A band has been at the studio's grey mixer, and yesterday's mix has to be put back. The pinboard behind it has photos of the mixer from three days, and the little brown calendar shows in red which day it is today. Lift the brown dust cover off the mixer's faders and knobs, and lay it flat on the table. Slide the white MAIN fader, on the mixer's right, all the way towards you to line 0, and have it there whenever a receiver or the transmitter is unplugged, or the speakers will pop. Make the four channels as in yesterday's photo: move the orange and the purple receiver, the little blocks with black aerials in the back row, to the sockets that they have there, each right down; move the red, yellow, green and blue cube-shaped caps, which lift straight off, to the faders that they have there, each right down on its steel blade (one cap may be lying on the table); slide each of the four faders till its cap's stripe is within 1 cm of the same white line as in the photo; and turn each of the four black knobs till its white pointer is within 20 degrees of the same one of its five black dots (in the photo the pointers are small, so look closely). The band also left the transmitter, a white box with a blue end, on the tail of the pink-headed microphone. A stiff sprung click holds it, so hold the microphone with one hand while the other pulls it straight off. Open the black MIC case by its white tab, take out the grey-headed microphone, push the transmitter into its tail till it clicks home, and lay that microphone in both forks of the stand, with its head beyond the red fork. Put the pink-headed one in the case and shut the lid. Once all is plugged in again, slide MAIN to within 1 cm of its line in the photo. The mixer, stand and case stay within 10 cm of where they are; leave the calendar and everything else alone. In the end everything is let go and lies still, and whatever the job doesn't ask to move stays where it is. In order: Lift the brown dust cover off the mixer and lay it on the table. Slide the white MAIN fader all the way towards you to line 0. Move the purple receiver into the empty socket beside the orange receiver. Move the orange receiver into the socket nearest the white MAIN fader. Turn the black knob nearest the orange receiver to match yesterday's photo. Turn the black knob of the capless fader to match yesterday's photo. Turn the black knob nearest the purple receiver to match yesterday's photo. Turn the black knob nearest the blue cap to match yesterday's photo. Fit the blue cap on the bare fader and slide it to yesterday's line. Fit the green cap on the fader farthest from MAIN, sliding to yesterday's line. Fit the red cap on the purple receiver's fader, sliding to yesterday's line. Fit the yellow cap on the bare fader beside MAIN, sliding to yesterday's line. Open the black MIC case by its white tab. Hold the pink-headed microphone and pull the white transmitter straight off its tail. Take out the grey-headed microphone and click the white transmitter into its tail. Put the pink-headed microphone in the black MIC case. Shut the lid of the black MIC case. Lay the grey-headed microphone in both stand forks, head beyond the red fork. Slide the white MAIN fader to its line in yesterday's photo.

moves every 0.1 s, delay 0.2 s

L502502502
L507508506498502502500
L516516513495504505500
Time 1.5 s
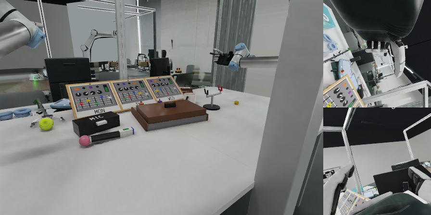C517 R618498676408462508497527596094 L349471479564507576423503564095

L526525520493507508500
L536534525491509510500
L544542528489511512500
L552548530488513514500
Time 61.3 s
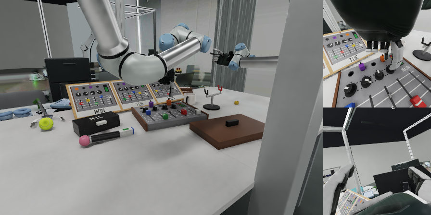C517 R618498676408462508497527596094 L514561518513597480471523593044

L500491499499493501500
L503498500
L503500499
L503500499
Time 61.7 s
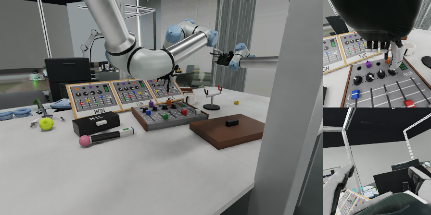C517 R618498676408462508497527596094 L513557518514597480462524589044

L503500499
L502500500
hold
hold
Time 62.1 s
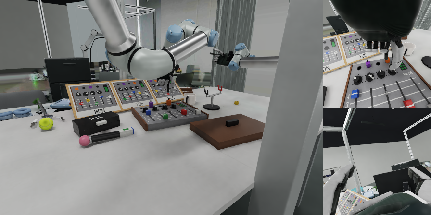C517 R618498676408462508497527596094 L513557517514597480462524589044

hold
L500504500500498500500
L497512500500492501500
L493523500500484503500
L489530500501477505500
L487532499504475507500
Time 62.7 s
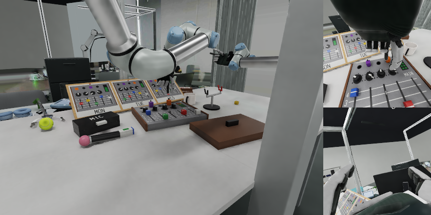C517 R618498676408462508497527596094 L512561518514597481453523585044

L485529499506475509500
L486523499508478510500
L488516500509483510500
L492509500509488509500
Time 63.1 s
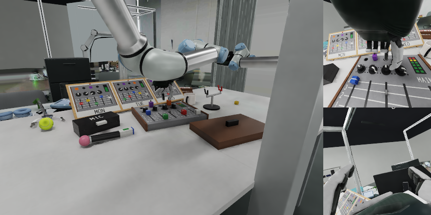C517 R618498676408462508497527596094 L507572517508599491427512567044

L495504500506493506500
L498501501503497503500
hold
hold
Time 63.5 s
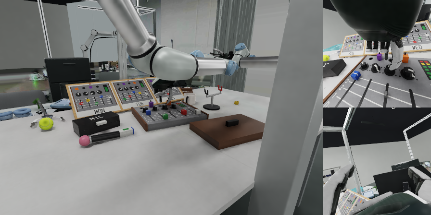C517 R618498676408462508497527596094 L505575517500600500419500559044

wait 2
L501503500
L501505500
L501507499
L500506500
